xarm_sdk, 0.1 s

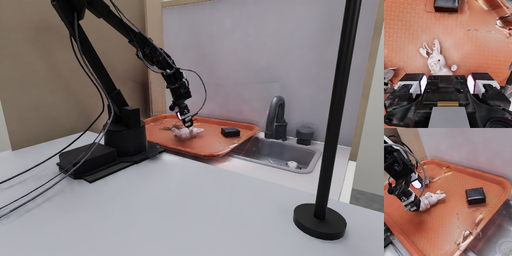R 177 -46 72, 23 -18 -95, -61 -79 0, 56. Camera -368 -502 257, 75 59 -29, 62 -79 -1
arm.set_servo_cartesian([177.3, -45.8, 71.9, 179.8, -17.3, -37.3])
arm.set_gripper_position(837)

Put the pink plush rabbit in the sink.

arm.set_servo_cartesian([174.6, -39.0, 71.2, 179.0, -18.1, -34.7])
arm.set_gripper_position(850)
